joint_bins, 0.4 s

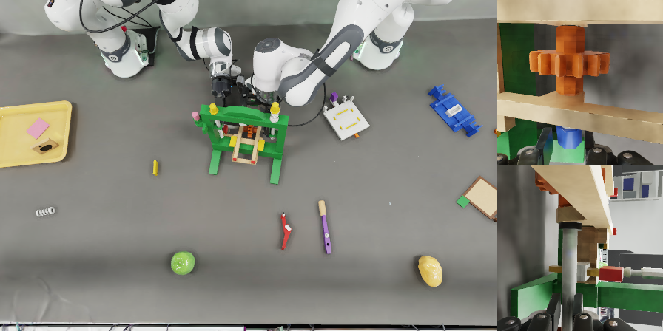R joints 55 40 23 -133 -105 90 78, 320 -104 60, 98 -1 -19, 19 -3 98, 12. L joints -15 28 -38 -126 57 143 -3, 358 79 63, 29 2 -96, -95 10 -28, 29. Camera 827 39 1061, -32 -4 -95, 0 100 -4

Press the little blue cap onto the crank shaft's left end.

128 128 128 128 128 128 128 0 128 128 128 128 128 128 128 88
